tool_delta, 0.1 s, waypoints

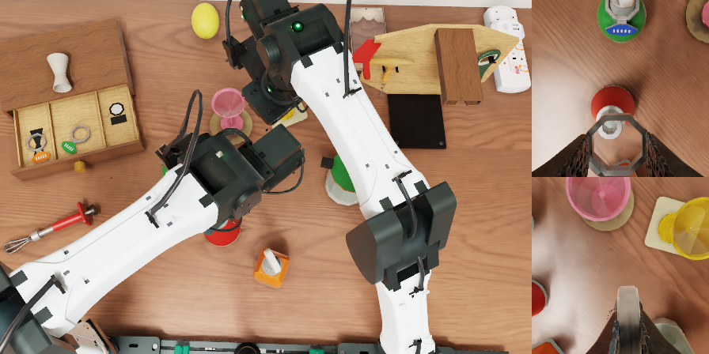R 11 678 356, -14 98 15, 74 0 67, 11. L -83 691 204, -23 93 27, 72 -2 69, 36. Camera 869, 0 95 32, 100 0 0

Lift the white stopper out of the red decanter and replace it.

R500500500500500500489 L483491521505506495464
